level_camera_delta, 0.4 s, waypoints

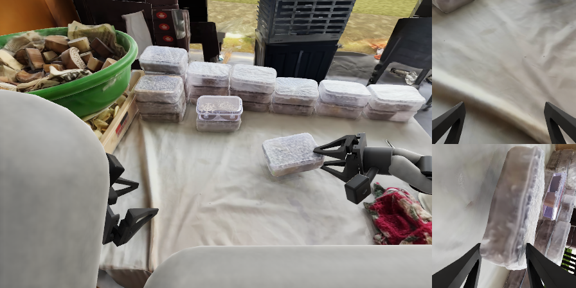R 250 397 340, -72 48 49, -39 -88 28, 43. L -157 392 227, 63 54 56, 67 1 -75, 79. Base. Camera 455, -1 71 70, 100 1 0

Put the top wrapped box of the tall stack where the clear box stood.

R496502506503499502457 L500499501501500500501 B500500500
